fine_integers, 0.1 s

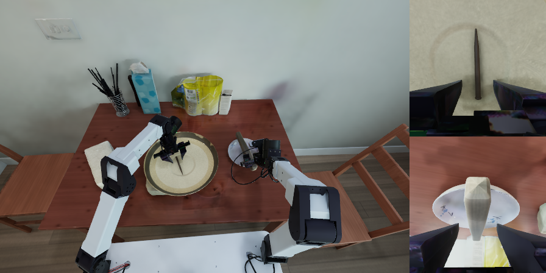R 395 -312 91, 64 13 -75, -21 98 -1, 53. L 407 43 79, -8 -16 -98, -29 95 -13, 45. Camera -71 -67 831, 63 -3 -77, -5 -100 0
39545,-31231,9125,-2650,24109,792,5339,40674,4311,7904,4430,-30024,2268,4475

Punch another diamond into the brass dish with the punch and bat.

41596,-30742,7444,-2507,24092,856,5432,40665,4115,7273,4428,-30087,2345,4546
